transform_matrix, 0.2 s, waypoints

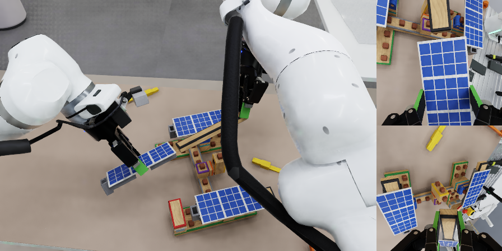R 506 -123 200, -60 13 -79, -76 -40 51, 31. L 353 116 159, -22 -56 -80, -76 -41 50, 72. Camera 7 -29 738, 63 5 -77, 8 -100 0
right matrix: 0.252 -0.760 -0.599 0.506 -0.907 -0.401 0.128 -0.123 -0.338 0.511 -0.790 0.200; gripper: 0.031
left matrix: 0.605 -0.764 -0.225 0.353 -0.721 -0.406 -0.562 0.116 0.338 0.502 -0.796 0.159; gripper: 0.072

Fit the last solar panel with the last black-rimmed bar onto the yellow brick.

right matrix: 0.246 -0.756 -0.607 0.502 -0.908 -0.399 0.129 -0.116 -0.339 0.519 -0.785 0.198; gripper: 0.000
left matrix: 0.606 -0.763 -0.225 0.353 -0.720 -0.406 -0.563 0.116 0.338 0.503 -0.795 0.159; gripper: 0.032
